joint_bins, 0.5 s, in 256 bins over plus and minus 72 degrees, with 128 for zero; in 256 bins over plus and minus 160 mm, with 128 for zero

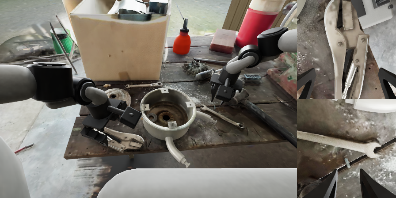R joints -83 48 -90 -78 -9 -42 -60, 456 -209 38, -12 6 -99, 46 89 0, 31. L joints -78 83 -91 -137 -1 20 -60, 310 171 57, -6 -15 -99, -93 36 0, 89. Torso joints 704. Base. Camera 63 61 452, 70 0 -72, 0 -100 0

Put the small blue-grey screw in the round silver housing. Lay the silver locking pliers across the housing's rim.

129 127 128 128 127 129 129 88 121 121 118 135 131 127 133 253 128 128 128 128
